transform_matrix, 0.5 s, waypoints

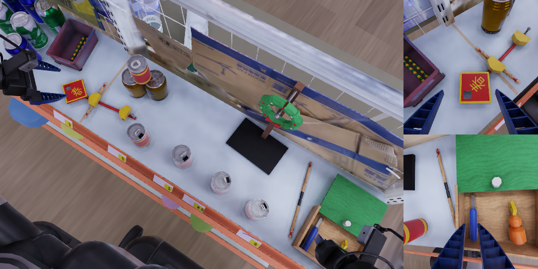R 321 -275 67, 36 23 -90, -6 -96 -26, 20. L 318 569 65, 55 -43 -72, -61 -79 0, 84. Camera 201 4 843, 25 15 -96, 52 -85 0
right matrix: 0.930 -0.057 0.363 0.321 -0.147 -0.963 0.226 -0.275 0.337 -0.264 -0.904 0.067; gripper: 0.020
left matrix: 0.571 -0.611 0.548 0.318 -0.439 -0.791 -0.426 0.569 0.694 0.003 -0.720 0.065; gripper: 0.084

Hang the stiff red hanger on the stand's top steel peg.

right matrix: 0.930 -0.057 0.364 0.321 -0.147 -0.963 0.226 -0.275 0.338 -0.264 -0.903 0.068
left matrix: 0.572 -0.610 0.549 0.326 -0.437 -0.792 -0.426 0.549 0.694 0.003 -0.720 0.015; gripper: 0.085
